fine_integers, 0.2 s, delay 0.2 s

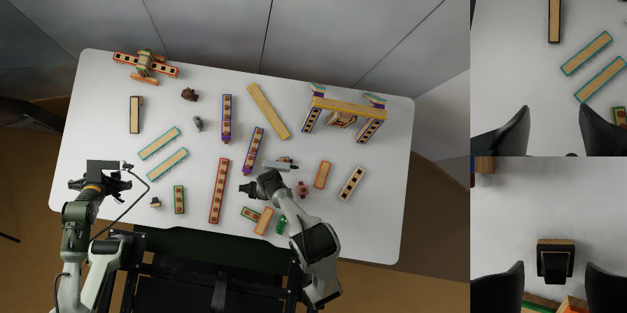R 244 -111 32, -13 -1 -99, 10 -99 0, 48. L 216 341 227, 45 11 -89, 17 -99 -4, 46. Camera 210 -23 1295, 11 2 -99, 18 -98 0
24404,-11112,3175,31253,1601,-2057,4755,21564,34067,22727,-29742,-2360,-7156,4574

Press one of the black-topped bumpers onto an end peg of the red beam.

23912,-11151,1664,31230,1589,-2081,4850,21567,34077,22722,-29742,-2377,-7155,4600
